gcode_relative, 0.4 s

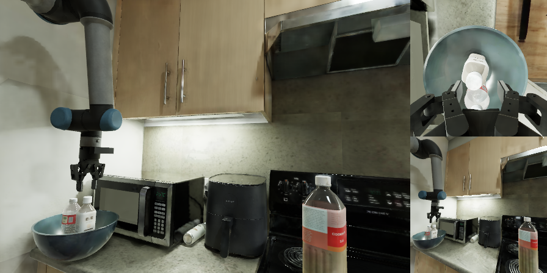R 549 232 265, -1 0 -100, -100 0 1, 51. Camera -27 -488 412, 93 37 8, 36 -93 3

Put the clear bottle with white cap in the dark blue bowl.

G91 G1 X-26.7 Y-13.6 Z46.3 A0.0 B0.0 C0.0 S51.5
